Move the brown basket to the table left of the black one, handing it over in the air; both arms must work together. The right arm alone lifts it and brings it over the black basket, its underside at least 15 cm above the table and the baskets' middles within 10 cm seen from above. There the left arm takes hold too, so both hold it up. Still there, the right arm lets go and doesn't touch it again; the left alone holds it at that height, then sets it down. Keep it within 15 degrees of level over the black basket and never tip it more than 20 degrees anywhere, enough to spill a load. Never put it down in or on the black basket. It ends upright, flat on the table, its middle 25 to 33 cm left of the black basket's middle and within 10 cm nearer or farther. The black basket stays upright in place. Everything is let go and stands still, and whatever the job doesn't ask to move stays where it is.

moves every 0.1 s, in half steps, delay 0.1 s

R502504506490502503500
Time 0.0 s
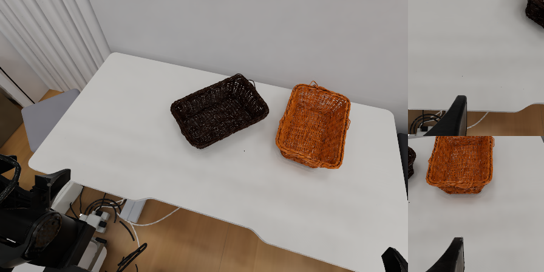C559 R581584245527562574594500465099 L439594286518569570597500476100

R505508511481502506500
R509514522466504513500
R513514529459504515500
R517516543452506519500
R520518552448506522500
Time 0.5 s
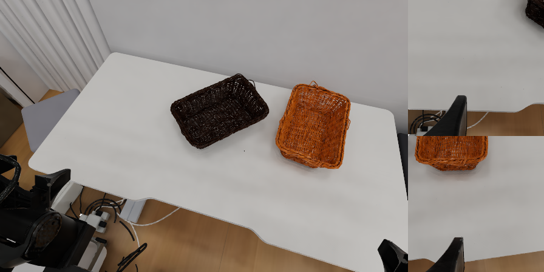C559 R583587249524578558592499462099 L439594286518569570597500476100

R527524567449506526500
R533528578452506527500
R540536594459506531500
R546542609466506532500
R553550624478504530500
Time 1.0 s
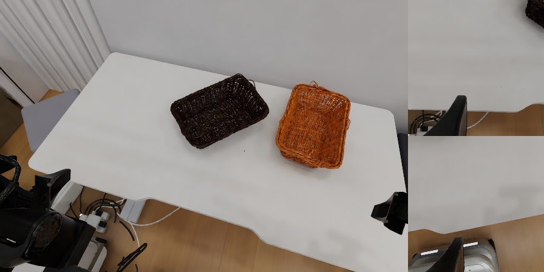C559 R589594263508597523590503457099 L439594286518569570597500476100

R556554633485504528500
R559556637497502524500
R559556637507502521500
R560558639514502517500
R559558637517502514500
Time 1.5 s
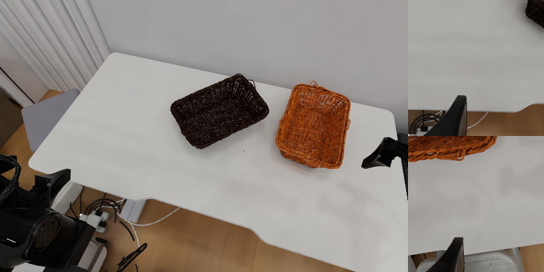C559 R601607290489598514587516453099 L439594286518569570597500476100

R557562637518500509500
R557562637521500506500
R555566636520498504500
R553570636521498502500
R545574626519498500500
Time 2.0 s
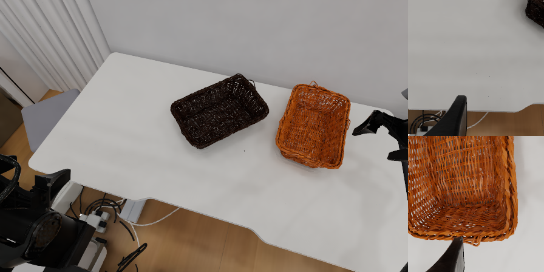C559 R613621317483595525585527455099 L439594286518569570597500476100

R539576620519496500500
R525564595515496500500
R514550571510496499500
R505526542506496500500
R501510525
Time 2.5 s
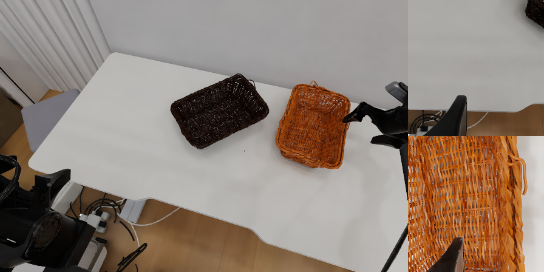C559 R620636335482593533585531458099 L439594286518569570597500476100

R498500513
R499498509
R498498507
R498498507
R497498505
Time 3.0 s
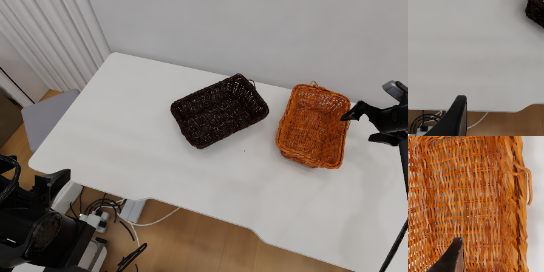C559 R620637337482592534586532459099 L439594286518569570597500476100

hold
hold
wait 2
R492518502
R489536504
R480564508
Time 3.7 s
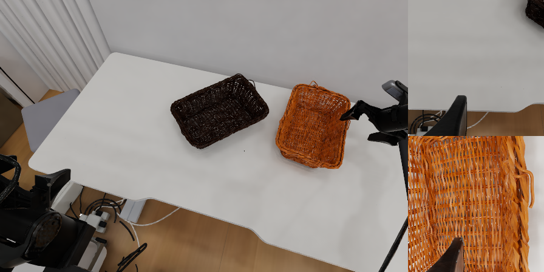C559 R619638338481592534586532460099 L439594286518569570597500476100

R474586510
R471590509
R473584508
R479566507
R485552507
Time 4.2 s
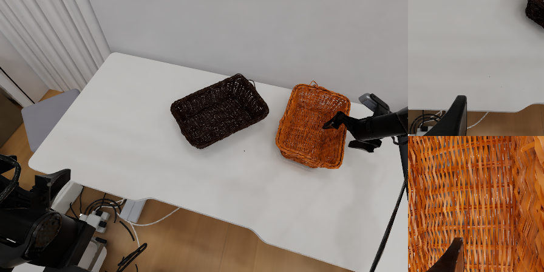C559 R613653340481592534586532461099 L439594286518569570597500476100

R492530502501502497460
R500514500501504497460
R504504499499502498460
R503502497499502498460
R501502496499502498460
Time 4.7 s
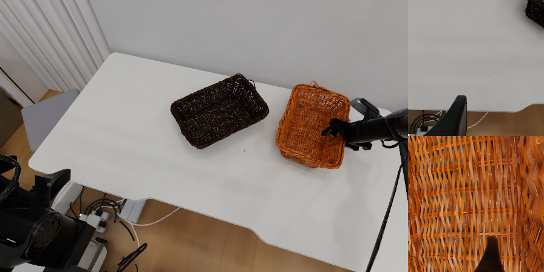C559 R612658341481592535586532461045 L439594286518569570597500476100

R501504496497502499464
R501502496497502499480
R501500497500502500490
R501500497500500500490
R501500497500500500490
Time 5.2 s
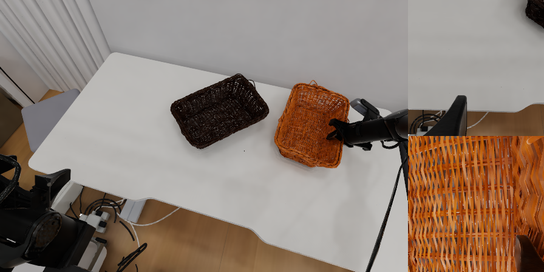C559 R612658341482592535586532460011 L439594286518569570597500476100

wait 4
R499476498 L504500505490502503500
R499450498 L507500510481504506500
R498402501 L517500520468506510500
R497358509 L523496526459508511500
R482328516 L534492544453512510500
R465322517 L545490557449512512500
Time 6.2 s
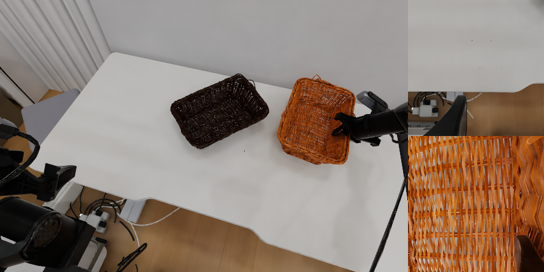C559 R611649339482593532586531460011 L440595287515581557597501474100

R434334518 L563486581452512507500
R405346519 L574484598456508501500
R377376521 L586482614468506491500
R360398522 L592482620477504486500
R348428524 L593482626485504479500
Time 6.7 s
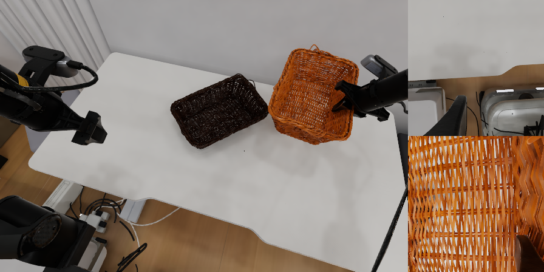C559 R598621341482593532586530459011 L452592302513596525595496468100

R343452521 L593482626491502478500
R341468520 L594484628496502474500
R342474524506502500490 L594482628502502472500
R349474526508502500490 L596484627504502472500
R353472531510502499490 L596486627506502473500
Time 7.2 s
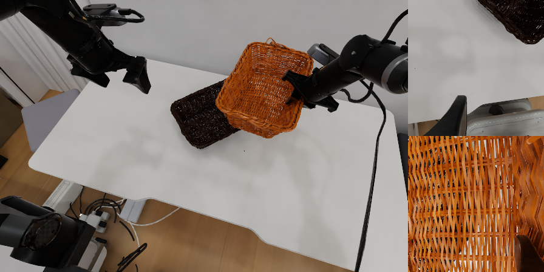C559 R562614343483594529587528460011 L472589330528595516592478467100

R384476532511502501490 L598490627507504475500
R411478530511504501490 L599494624509504474500
R449478526509502501490 L599504616509506476500
R480478523509504501490 L598510606508508479500
R496478520509502501490 L581514580505508484500
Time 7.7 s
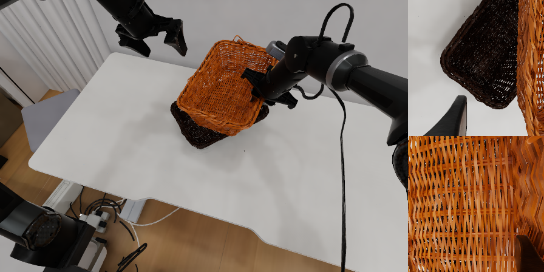C559 R541614345484594530588527460011 L491588356543588519587465465100

R499480517509502501490 L566516557505506488500
R500478519509502501490 L542508529504504492500
R500478519509502501490 L525500513503504495500
R499480517509502501490 L514494506
R498484513506500500490 L511492503
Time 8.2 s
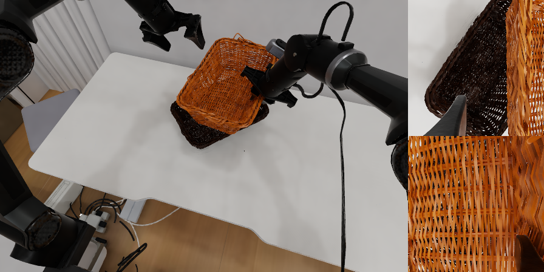C559 R541613346484594531587528460011 L499592365548586519584462462100

R499490509 L511492501
R499492504 L508494500
L508496500
L506498498
L504500499
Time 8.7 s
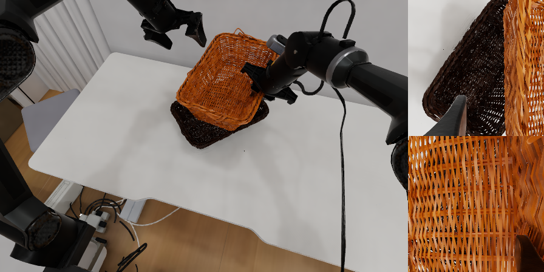C559 R541612347484593533587529460011 L500591366549585520583461461100

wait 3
L505518496
L513536494
L522566489
L529586487502498499500
L530590489
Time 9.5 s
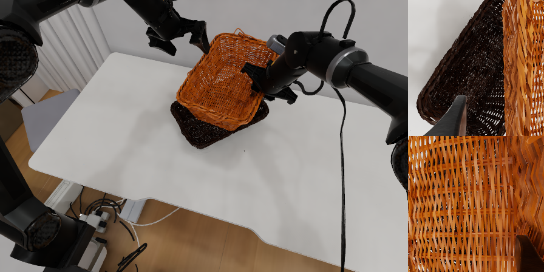C559 R541612347484593533587529460011 L503597364549585519583461460100

L529584491
L521564493
L515550495
L508530500502498499460
L503516501502498499460
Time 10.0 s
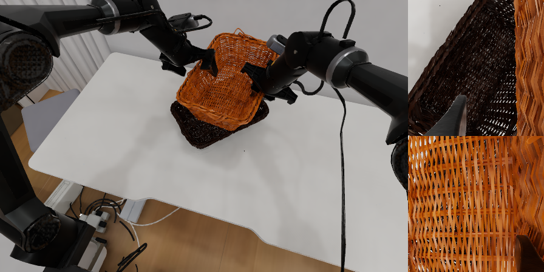C559 R541612347484593533587529460011 L508611361550585519583461460093

L499508503502498499460
L496504501500498500460
L496504501500498500460
L496504499500500500465
L496504499500500500481
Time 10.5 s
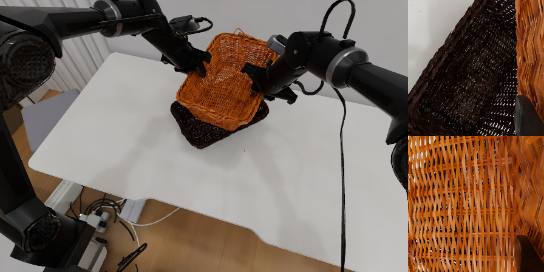C559 R541612347485593533587529460011 L509612361550584520583460460016

L494506502501498502489
L494504502501500502489
L494504502501500502489
L494504502
L494502502
L494502502
L496502501
L496502501
L496502501
L496502501
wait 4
R500498500500500500540
R502498499500500500540
R507482496500500500540
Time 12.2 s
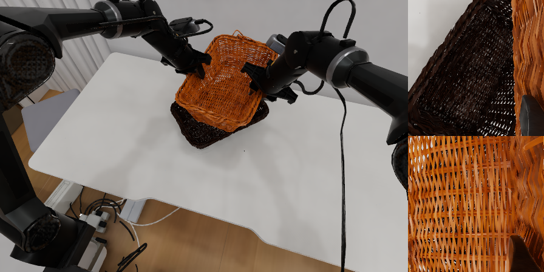C559 R541611348485593534587529461029 L508614361549585519583462460012

R514478490496500499540 L515482502502498493490
R522456483494500500531 L519476500502498493490
R530436476494500500516 L519478500502500493490
R535426472493500498500 L517480501503500495490
R535424472493498498500 L513482500
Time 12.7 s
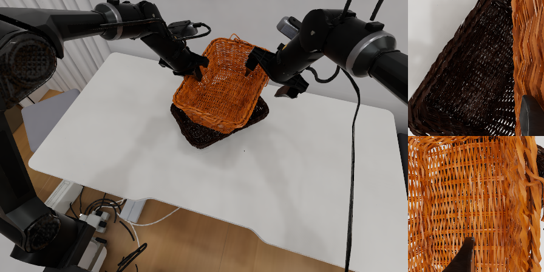C559 R544599347484592537586531460084 L507615361548586519584462460012

R530442474491498499500 L506488500
R524458476491496499500 L502494499
R513486481491496499500
R506506486491496497500
R503516489491496499500
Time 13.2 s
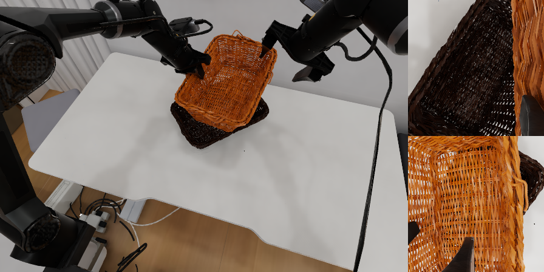C559 R549585345484591537586531460084 L508613361549585520583461460012

R501520491491498499500
R501520491491498499500
R501520491493498498500
R502518493493498498500
R501516496495498497500
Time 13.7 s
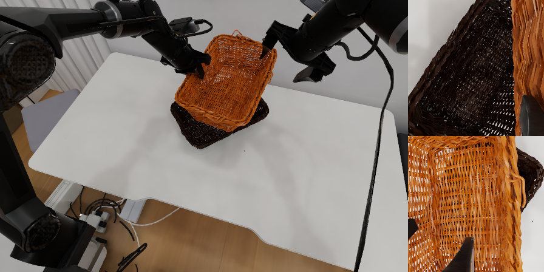C559 R549585344484592536587531460084 L508613361549585520583461460012

R501516496
R499512498
R500510500
R500506500
R500504500
